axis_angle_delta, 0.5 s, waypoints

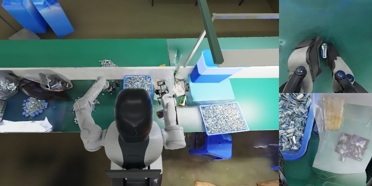R 457 -230 189, 80 15 -59, 17 -99 -2, 121. L 506 246 12, 7 -25 -97, -97 -25 0, 7. Camera -45 -31 1319, 37 0 -93, -1 -100 0

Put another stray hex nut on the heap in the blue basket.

left position: -0.5 -11.2 12.5; rotation: -0.20 -0.19 0.96 28.7; gripper: 0.0
